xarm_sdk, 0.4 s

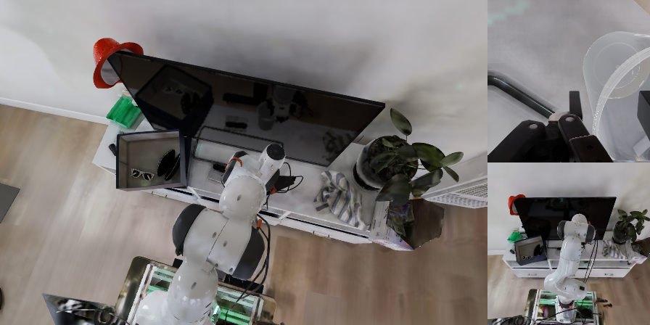R 561 -113 126, -10 8 -99, -65 75 12, 43. Camera 253 -111 1329, 30 8 -95, 27 -96 0
arm.set_servo_cartesian([560.5, -113.0, 125.7, 172.9, -1.1, -138.8])
arm.set_gripper_position(418)

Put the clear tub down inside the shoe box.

arm.set_servo_cartesian([571.8, -115.2, 115.3, 173.8, -0.4, -138.8])
arm.set_gripper_position(411)
